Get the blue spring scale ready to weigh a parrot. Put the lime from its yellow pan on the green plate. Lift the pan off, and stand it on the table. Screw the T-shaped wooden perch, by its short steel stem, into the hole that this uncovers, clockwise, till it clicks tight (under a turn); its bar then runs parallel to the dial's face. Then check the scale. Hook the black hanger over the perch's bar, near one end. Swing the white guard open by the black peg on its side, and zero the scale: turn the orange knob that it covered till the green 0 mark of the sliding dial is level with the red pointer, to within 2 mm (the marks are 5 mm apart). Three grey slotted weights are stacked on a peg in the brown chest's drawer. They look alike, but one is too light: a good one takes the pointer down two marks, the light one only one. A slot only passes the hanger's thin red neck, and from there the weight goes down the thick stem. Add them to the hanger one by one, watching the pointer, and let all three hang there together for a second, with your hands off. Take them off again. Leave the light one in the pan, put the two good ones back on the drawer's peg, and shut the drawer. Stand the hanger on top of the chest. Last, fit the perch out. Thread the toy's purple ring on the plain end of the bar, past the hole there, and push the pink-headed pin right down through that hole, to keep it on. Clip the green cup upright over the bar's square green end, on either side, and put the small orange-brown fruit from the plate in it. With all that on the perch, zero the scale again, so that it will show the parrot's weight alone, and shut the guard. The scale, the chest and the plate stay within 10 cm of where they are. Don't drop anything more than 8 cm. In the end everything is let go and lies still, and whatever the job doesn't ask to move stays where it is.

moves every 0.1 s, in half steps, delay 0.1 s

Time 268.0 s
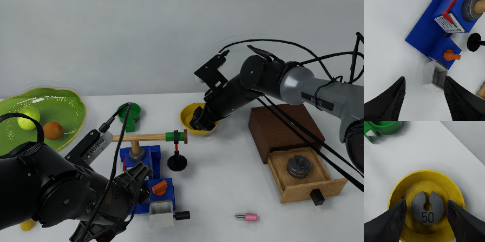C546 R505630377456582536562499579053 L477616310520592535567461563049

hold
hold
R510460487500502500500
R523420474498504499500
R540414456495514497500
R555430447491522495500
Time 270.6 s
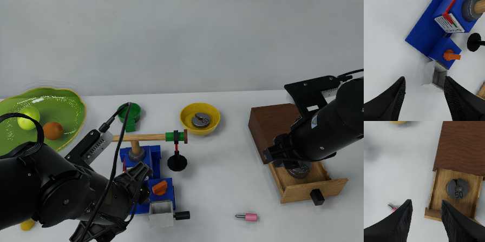C546 R542610332487593535595502531037 L477616310520592535567461563049

R563516440490518494500
R551512453491516495500
R545510459493514496495
R542508464494512494495
R541510466494512494494
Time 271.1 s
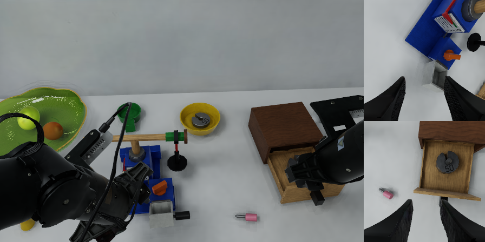C546 R550613322491595531598502522035 L477616310520592535567461563049

R536508470494512494500
R531508474494510494500
R528506480496508495500
R527506481496508495500
R525504482496506495500
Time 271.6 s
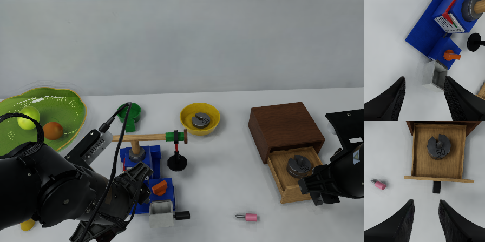C546 R555614317494596529599501517032 L477616310520592535567461563049

R525504482496506495500
R525506482496506495500
R522504487498506496500
R517504491498506496500
R515502495
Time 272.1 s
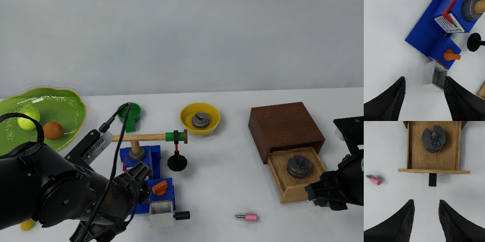C546 R557614315495596528599500515032 L477616310520592535567461563049

R514502497
R512502495
R512502495
R512502495
R512502495
R512502495
R511500497
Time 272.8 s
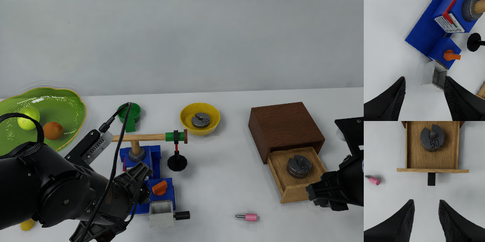C546 R558615315496596528599500513032 L477616310520592535567461563049

R508500498
hold
hold
hold
R502530501494500499495
R502560501488498500495
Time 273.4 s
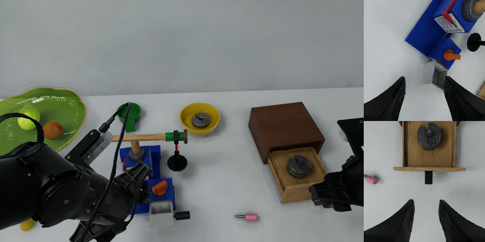C546 R559615314497596527599499513031 L477616310520592535567461563049

R502562501488498500492
R497568505493498500492
R492570509495500501492
R489554535499500502492
R484532558501498503492
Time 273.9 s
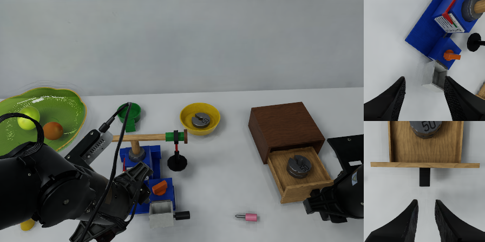C546 R560627314500598520599498513020 L477616310520592535567461563049

R480512577502498504492
R480500588502498504493
R481496591503500502494
R482496589503500502495
R483498580503500502495
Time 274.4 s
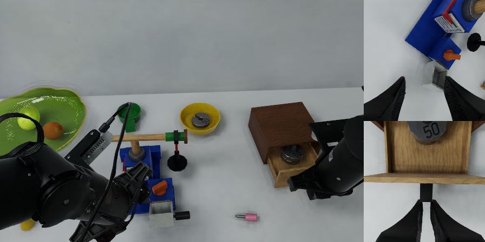C546 R558630327499598519599498513008 L477616310520592535567461563049

R486498575503500502495
R487498557
R490498545
R491498534
R492498530
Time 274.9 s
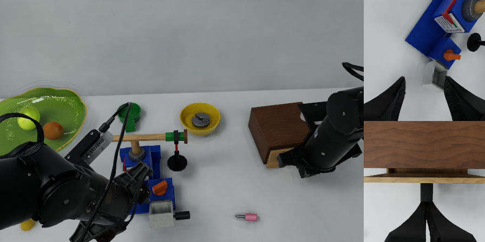C546 R556630338499598520599498512000 L477616310520592535567461563049

R493498524
R493498519
R495496509
R496492500
R498470492503498502514
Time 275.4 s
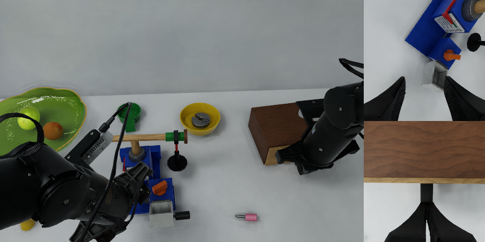C546 R556630340499598519599498513000 L477616310520592535567461563049

R499448483503498502514
R499422486501498503536
R499406490499498502528
R498428499499498502516
R495458504
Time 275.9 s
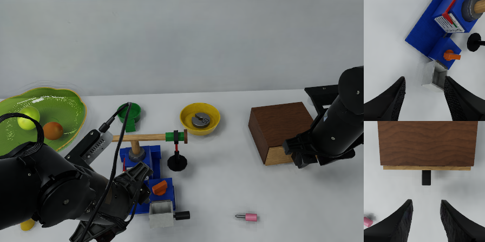C546 R556618337499598520599499513037 L477616310520592535567461563049

R495484504
R495492504
R494492506
R493492508
R494492506
R494492506
R493492508
R493492508
R493492508
R493492508
R493492508
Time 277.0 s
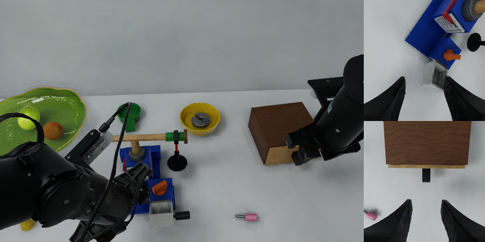C546 R556615337499598519599499513038 L477616310520592535567461563049

R494494506
R496498502
hold
hold
hold
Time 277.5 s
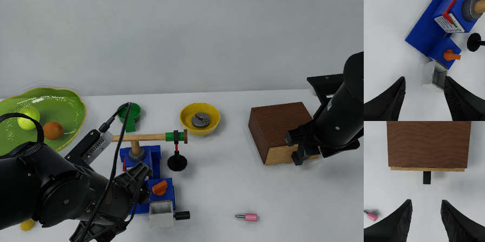C546 R556615338498598520599499514038 L477616310520592535567461563049

R465482500506478506500
R433464500513456510500
R407450500520438514500
R395442501523430516500
R394444502524428514505
R393446504527428514505
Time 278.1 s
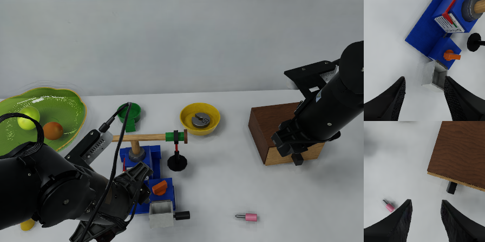C546 R543608337484595525589504545038 L477616310520592535567461563049

R389452506525428513500
R388456508522428513500
R387468510518428513500
R388482508513426510500
R389494506508426510500
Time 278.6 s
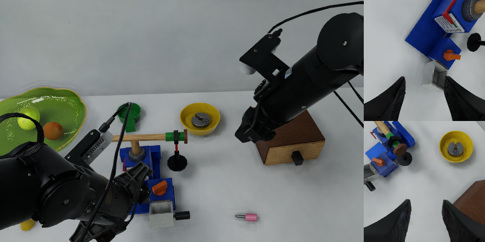C546 R521598339461588526556500583041 L477616310520592535567461563049

R389498506506424510500
R389500506503426514500
R390500505505426515500
R424502499503450511500
R458504492500472507500
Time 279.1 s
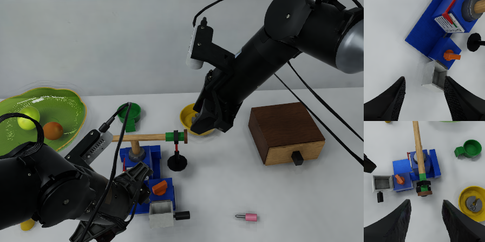C546 R500596342445583507510498599041 L477616310520592535567461563049

R485508491498490503500
R492508493
R493508496
R493508496
R494508494
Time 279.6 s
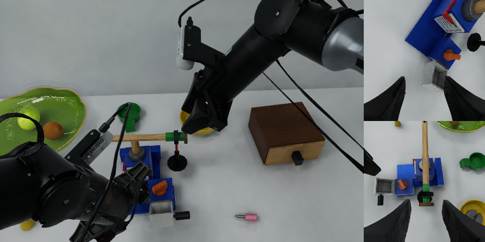C546 R497596342443582504502497600041 L477616310520592535567461563049

R494508494
R495510497
R493508496
R494508494
R496508495
R495508497
R493508496
R494508494
R494508494
R495508497
R493510496
R494510494
R494508494
R493510496
R494508494
R496508495
R493510496
R493510496
R486522496
R480532498
R478536498497498498500
R478538498
R480536498
R481530500
R484526500
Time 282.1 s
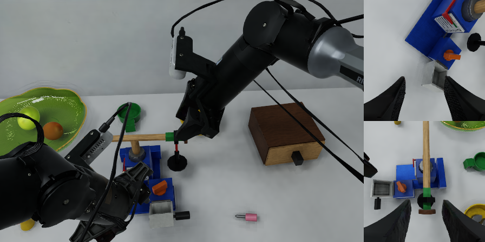C546 R494600342443582502501498600041 L477616310520592535567461563049

R482526499
R483526497
R483526497
R488522497
R490518497
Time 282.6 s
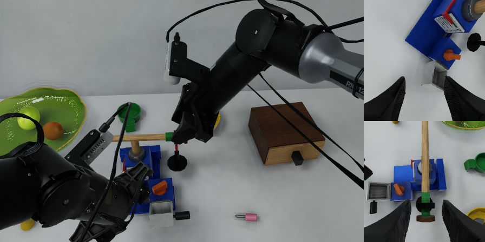C546 R492603342444583503501497600041 L477616310520592535567461563049

R493516496
R493514496
R493514496
R494514494
R494514494
R493514496
R493514496
R494514494
R494514494
R494514494
R493514496
R493514496
R493512496
R496510495
R496510495
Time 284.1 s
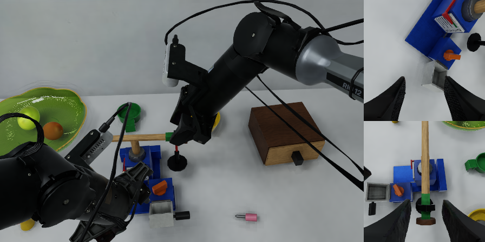C546 R492604342444583503501498600041 L477616310520592535567461563049

R498510496
R497508498
R497508498
R497508498
R497508498
R497508498
R497508498
R497506498
R498506496
R499504497
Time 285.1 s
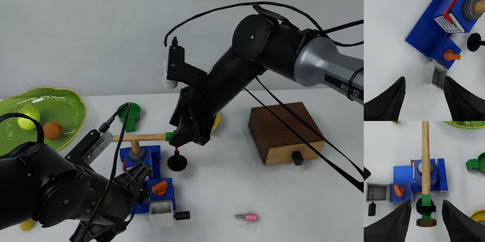C546 R492605342444583502501498600041 L477616310520592535567461563049

hold
hold
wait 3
R498498499500500500495
R500498500500500500495
R500498500499500502490
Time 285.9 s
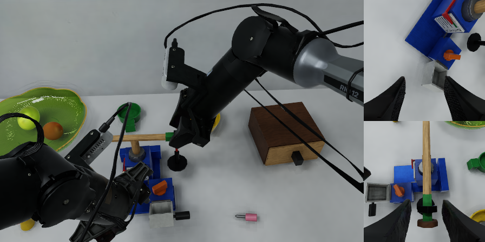C546 R491605341444583502501499600040 L477616310520592535567461563049

R500498500499500502490
R500498500500500500490
R502500501500500500490
R502500501500500500490
R502500501500500500490
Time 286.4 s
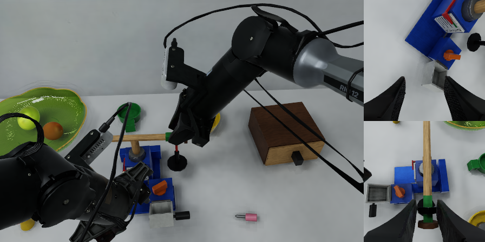C546 R491605341443582502501499600025 L477616310520592535567461563049

R502500501500500500495
R502500501500500500495
R500492500501500498495
R498482499501500498505
R489482498
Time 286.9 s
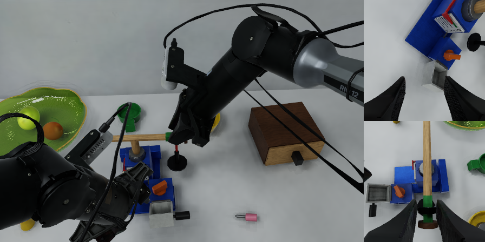C546 R491605341443582502501498600025 L477616310520592535567461563049

R482484499
R480488498
R480494498
R482496499
R484496500
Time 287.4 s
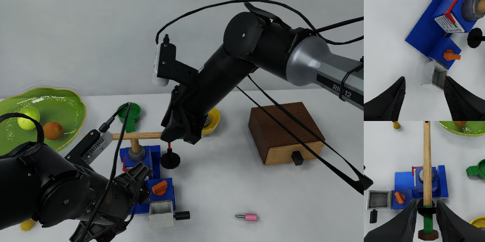C546 R487603341443582502501498600025 L477616310520592535567461563049

R484496500
R488496500
R494496499
R498496499
R500496500
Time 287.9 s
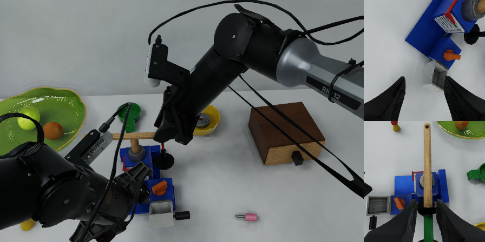C546 R485603341443582502501498600025 L477616310520592535567461563049

R500496500
R502496501
R502496501
R502496501
R502496501
R502496501
R500496500
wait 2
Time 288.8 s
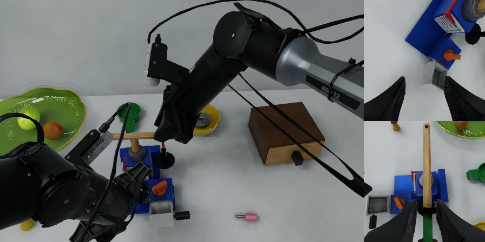C546 R485603341443582502501498600025 L477616310520592535567461563049

hold
hold
R500498504
R497494510
R498494515
R500492516
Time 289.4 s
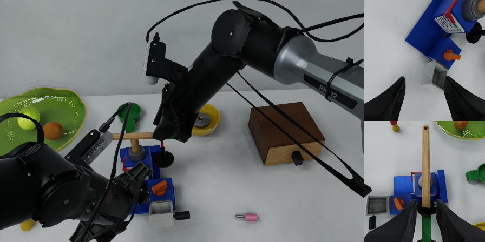C546 R484602342444583502500498600025 L477616310520592535567461563049

R503494518502502501500
R505494519
R506496517
R509496520
R508498521502504501500
